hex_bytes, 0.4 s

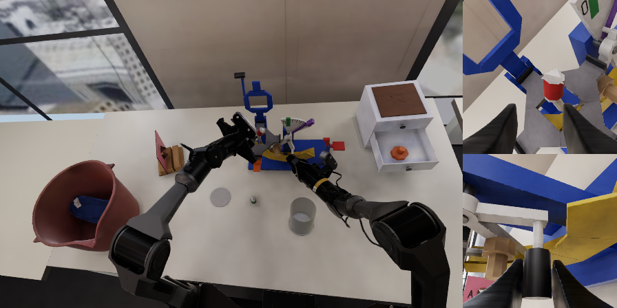R 62 794 441, -50 26 83, 40 92 -4, 19. L -68 665 476, 44 59 68, 59 38 -71, 37. Camera 892, -16 84 52, 98 18 0

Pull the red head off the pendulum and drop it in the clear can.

800800800800800800FFF8378278147E480E8269E0
